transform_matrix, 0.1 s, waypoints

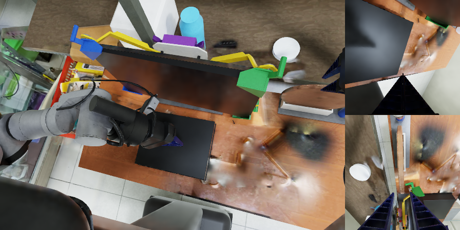R 457 -404 226, 1 18 -98, -100 5 0, 33. L 252 -42 162, 2 -57 -82, 27 -79 55, 3. Camera 179 -173 854, 22 23 -95, 18 -96 -20
right matrix: -0.053 -0.999 0.014 0.457 -0.983 0.055 0.176 -0.404 -0.177 -0.004 -0.984 0.226; gripper: 0.033
left matrix: 0.963 0.268 0.021 0.252 0.232 -0.791 -0.565 -0.042 -0.135 0.549 -0.825 0.162; gripper: 0.003

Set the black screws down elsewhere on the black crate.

right matrix: -0.046 -0.999 0.011 0.457 -0.983 0.047 0.175 -0.405 -0.175 -0.003 -0.984 0.225; gripper: 0.034
left matrix: 0.999 -0.013 -0.050 0.239 -0.041 -0.794 -0.607 -0.085 -0.032 0.608 -0.793 0.162; gripper: 0.000
